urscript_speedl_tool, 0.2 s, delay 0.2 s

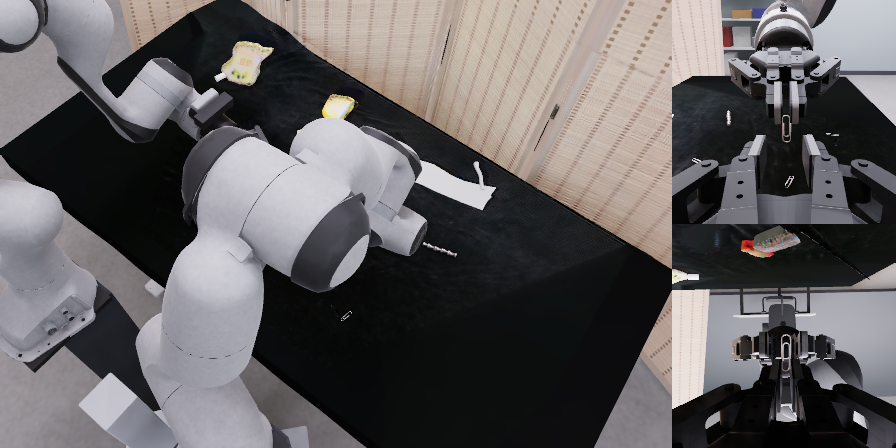R -111 948 726, -79 18 58, -60 -2 -80, 7. L -152 968 759, 78 18 -60, -61 -1 -80, 27. Camera 1130, 0 84 54, 100 0 0

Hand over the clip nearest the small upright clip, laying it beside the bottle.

speedl(in_tool([0.001, -0.002, -0.001, 0.00, 0.00, 0.00]), a=5) # right
rq_move(255) # right
speedl(in_tool([-0.003, 0.001, 0.001, 0.00, 0.00, 0.00]), a=5) # left
rq_move(173) # left
